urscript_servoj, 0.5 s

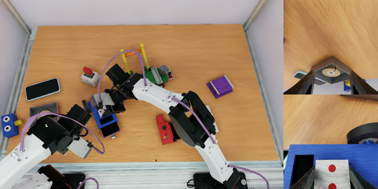R joints 46 135 104 -36 -43 -59, 277 152 56, -30 67 -67, 91 41 1, 36. L joints -35 62 44 -69 -20 87, 164 265 110, 24 25 -94, -84 54 -7, 43. Camera 0 -3 863, 40 -1 -92, -1 -100 1
servoj([0.7957, 2.3532, 1.8205, -0.6335, -0.7517, -1.0250]) # right
rq_move(156) # right
servoj([-0.6163, 1.0802, 0.7660, -1.2076, -0.3537, 1.5266]) # left
rq_move(136) # left

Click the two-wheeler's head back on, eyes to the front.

servoj([0.7945, 2.3417, 1.8101, -0.6291, -0.7352, -1.0337]) # right
rq_move(167) # right
servoj([-0.1133, 1.1029, 0.7274, -1.1040, -0.3132, 1.7814]) # left
rq_move(138) # left
